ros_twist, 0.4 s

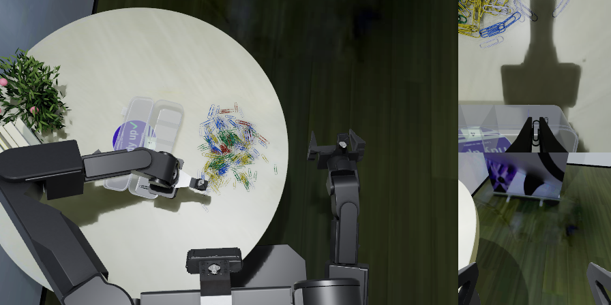R 439 -314 94, 92 2 -39, 2 -100 1, 99. L 324 126 87, -1 0 -100, -96 29 1, 6. Camera 66 -24 1409, 25 -1 -97, -4 -100 0

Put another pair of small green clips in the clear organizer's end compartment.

right_twist: {linear: {x: 0.000, y: 0.000, z: 0.000}, angular: {x: 0.00, y: 0.00, z: 0.00}}
right_gripper: {position: 0.099}
left_twist: {linear: {x: 0.008, y: 0.121, z: -0.007}, angular: {x: 0.00, y: 0.00, z: 0.00}}
left_gripper: {position: 0.002}
